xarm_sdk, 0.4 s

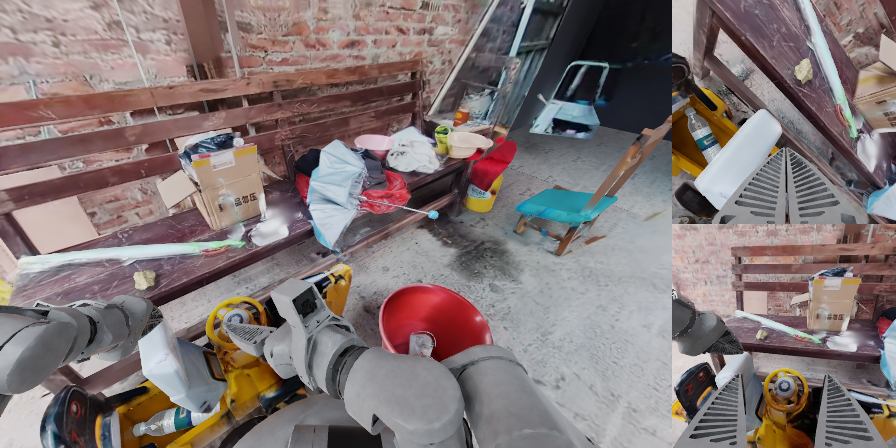R 342 176 645, 62 67 -41, 73 -68 0, 103. L 385 428 542, 61 18 -77, 79 -24 57, 0. Base. Camera 42 28 1059, 80 2 -59, 2 -100 0
right.set_servo_cartesian([342.2, 176.1, 645.1, -179.4, -66.1, 46.5])
right.set_gripper_position(731)
left.set_servo_cartesian([384.8, 428.0, 542.1, 143.4, -16.9, 85.1])
left.set_gripper_position(0)
base.move(0.0, 0.0, 0.0)

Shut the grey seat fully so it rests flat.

right.set_servo_cartesian([342.2, 176.1, 645.2, -179.4, -66.1, 46.6])
right.set_gripper_position(739)
left.set_servo_cartesian([398.2, 409.3, 540.9, 143.3, -16.9, 85.0])
base.move(0.1, -0.2, 0.0)
